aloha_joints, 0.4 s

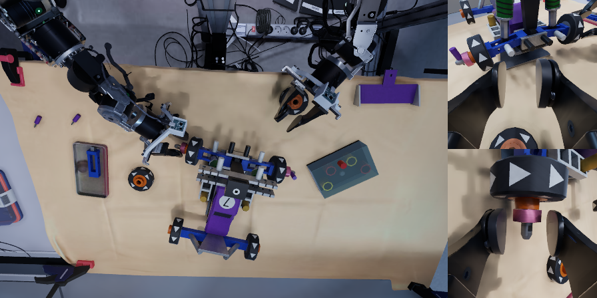R joints 8 39 -38 99 -13 20 -12, 331 -108 81, 65 53 -54, 73 -22 65, 41. L joints 28 -23 -9 105 -12 -38 -12, 250 140 132, 79 -61 -4, -61 -79 -1, 29. Camera 120 12 679, 34 -2 -94, -2 100 -2
[0.481, -0.407, -0.150, 1.829, -0.209, -0.665, -0.214, 0.33, 0.147, 0.681, -0.664, 1.732, -0.230, 0.355, -0.215, 0.46]

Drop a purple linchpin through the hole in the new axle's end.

[0.481, -0.407, -0.150, 1.829, -0.209, -0.665, -0.214, 0.33, 0.099, 0.906, -0.628, 1.807, -0.235, 0.422, -0.165, 0.47]
